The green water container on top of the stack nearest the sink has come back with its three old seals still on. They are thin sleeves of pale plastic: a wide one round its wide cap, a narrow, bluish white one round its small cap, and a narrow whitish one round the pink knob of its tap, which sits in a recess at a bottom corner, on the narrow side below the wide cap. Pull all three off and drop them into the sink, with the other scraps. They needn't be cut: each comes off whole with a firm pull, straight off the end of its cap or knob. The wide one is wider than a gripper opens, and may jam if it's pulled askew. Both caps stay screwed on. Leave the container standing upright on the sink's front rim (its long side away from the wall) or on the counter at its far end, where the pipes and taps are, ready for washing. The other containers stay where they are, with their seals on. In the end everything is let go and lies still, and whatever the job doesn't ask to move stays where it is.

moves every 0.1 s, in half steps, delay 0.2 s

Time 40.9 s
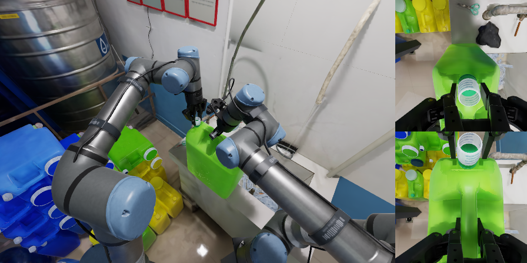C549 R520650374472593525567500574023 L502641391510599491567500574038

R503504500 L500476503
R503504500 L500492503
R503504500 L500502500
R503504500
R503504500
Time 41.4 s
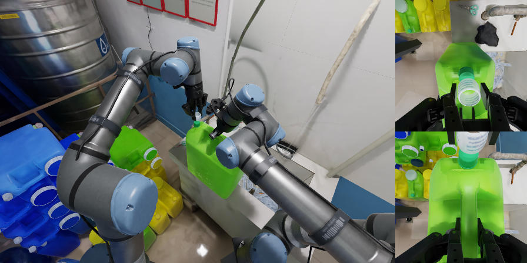C549 R520650374472593525567500574023 L502635391510599491567500574038

R503504500
R503504500
R503504500
R503504500500500500517 L515500513502498497490
R503502500500500500517 L530500527507498493490
R507484493500500500524 L559500552516500484490
R513464489498500499517 L575500567523502482490
R532432479500500500519 L596504572525500479490
R547416472500500500513 L602506566526500477490
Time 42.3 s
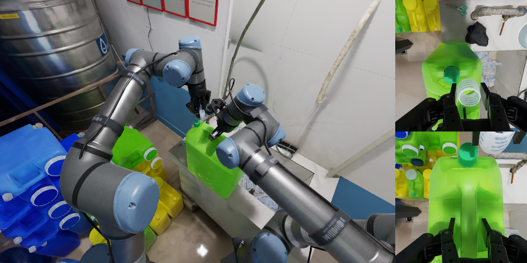C549 R521647373473593525567500574046 L511635399518598500567488574038

R579424466502500501521 L613512552525500476490
R601446466500500500512 L618518538522500479490
R621464466500500500514 L622526516520500482490
R621468466500500500507 L621528503519500484490
R622470467502500501512 L617532491515500486490
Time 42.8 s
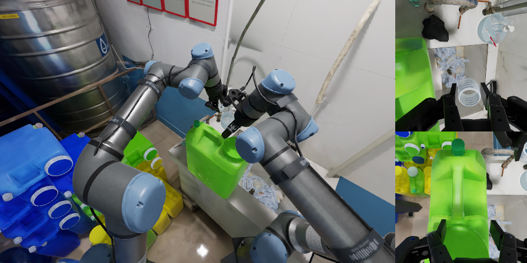C549 R540633366473593525567500574067 L537637411535592519562462569038

R621470466502500501506 L614530489514500488490
R618470467500500500511 L587526489511500491490
R614472469500500500506 L565520492507500493490
R589478475500500500508 L530512497502500497517
R566486484 L513508499501500498517
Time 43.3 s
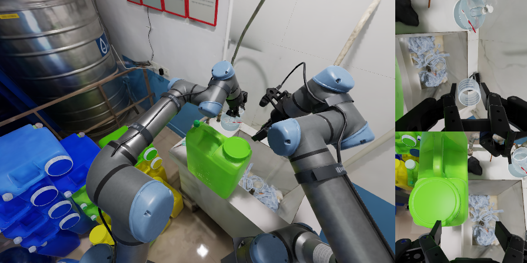C549 R567626359473593525567500574084 L560642408543585529558449564038

R531492491 L502498501500500500527
R512496497 L500496500500500500521
L499494502500500500509
hold
hold
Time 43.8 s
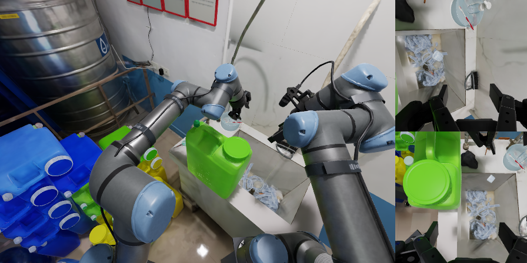C549 R575625357473593525567500574087 L561643408544585529557449564065

hold
L490490497500500503500
L481480496499498504500
L460458494500496510508
L447442494500496510508
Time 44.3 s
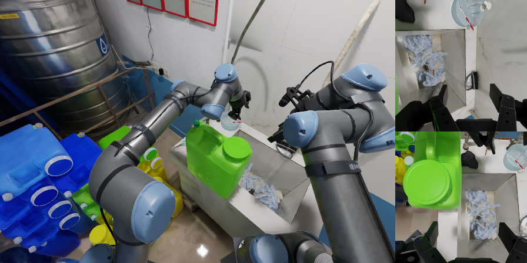C549 R575625357473593525567500574087 L560642408542586529558450564065

L435430490501496513514
L434428489501496513506
L435430490499494514511
L437434492499494512506
L453448493500496510508
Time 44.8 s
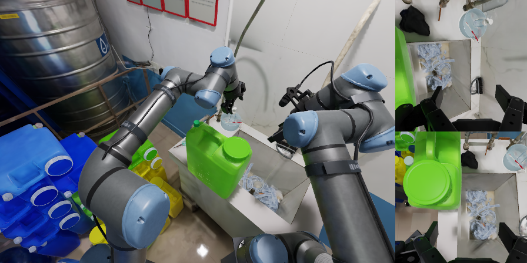C549 R575625357473593525567500574087 L546628406533590530560456566080

L465460494500498507500
L482480497
L493494500
hold
hold
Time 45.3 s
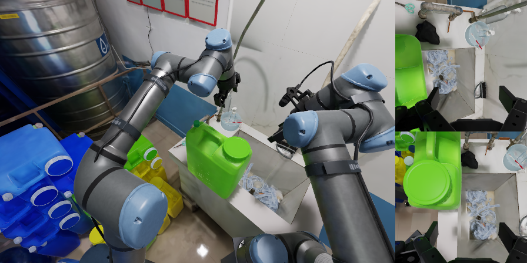C549 R575625357473593525567500574087 L539620405528591530561459568088

hold
hold
hold
hold
hold
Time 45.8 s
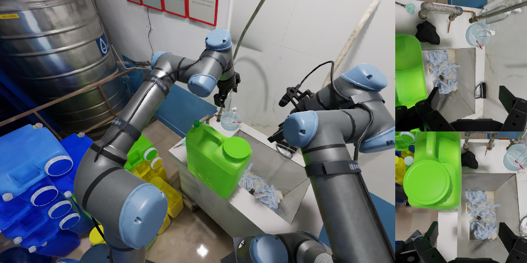C549 R575625357473593525567500574087 L539620405527591530561459568088

hold
hold
hold
hold
hold
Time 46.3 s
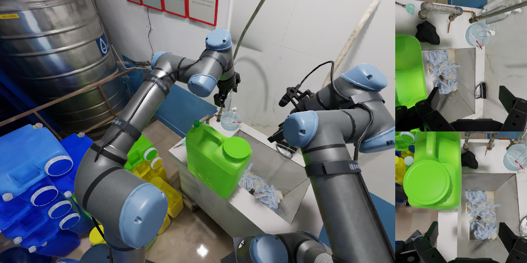C549 R575625357473593525567500574087 L539620405527591530561459568088

hold
hold
hold
hold
hold
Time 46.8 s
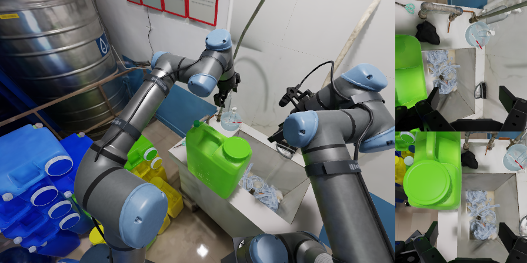C549 R575625357473593525567500574087 L539620405527591530561459568088

done
